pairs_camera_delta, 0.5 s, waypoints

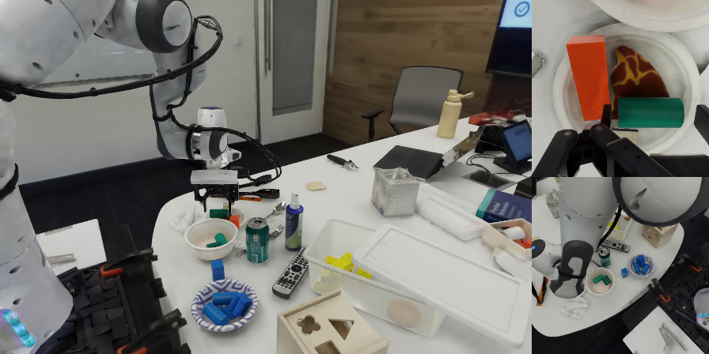R -159 111 1107, 0 91 42, -100 1 -1, 78. Camera 628, -1 -90 -44

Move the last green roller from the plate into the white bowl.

position x=+3 y=+5 z=+8 rotation rx=+0.7 ry=+0.7 rz=-0.8 grip=+1
